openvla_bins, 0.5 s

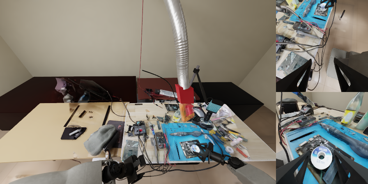R 442 430 710, -70 -5 71, 64 -49 59, 69. L 16 445 550, 65 42 63, 33 60 -73, 63. Base. Camera 814, 1 -78 -63

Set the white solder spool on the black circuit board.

145 106 99 127 131 125 197 128 128 128 128 128 128 183 128 128 128
